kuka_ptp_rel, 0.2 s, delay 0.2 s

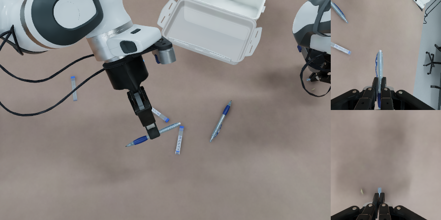R joints 72 34 -54 -135 52 144 -124, 479 -424 15, 0 -1 -100, 98 18 0, 5. L joints 5 36 -58 -117 -18 127 33, 256 16 157, -62 -35 -70, -69 -18 70, 8. Camera 0 -3 799, 43 -1 -90, 0 -100 1

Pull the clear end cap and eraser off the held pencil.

R: PTP_REL {A1 0.02, A2 0.07, A3 -0.04, A4 -0.06, A5 0.17, A6 0.02, A7 -0.16}
R: GRIP(0.0)
L: GRIP(0.2)
